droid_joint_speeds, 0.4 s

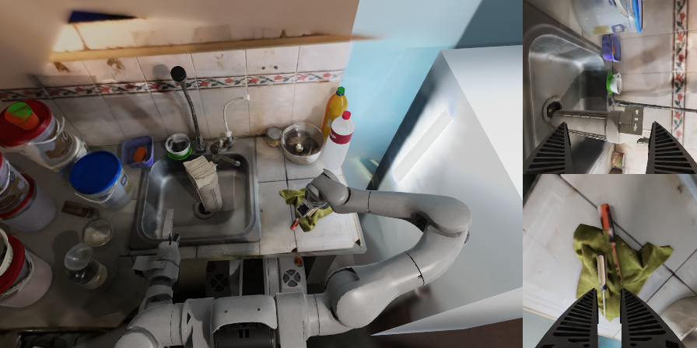R joints 44 -69 -146 -140 -12 -32 63, 455 -270 93, 31 -11 -94, 75 63 17, 34. L joints 153 -17 -14 -164 -97 20 24, 367 267 166, 94 1 -35, 35 -3 94, 118. Camera -94 -47 1230, 52 -1 -85, -6 -100 -2

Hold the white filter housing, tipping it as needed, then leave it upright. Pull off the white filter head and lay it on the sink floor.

[-0.05, -0.05, 0.09, 0.02, 0.18, -0.03, -0.12, 0.59, -0.14, 0.24, -0.10, 0.01, -0.01, -0.04, 0.06, 0.09]
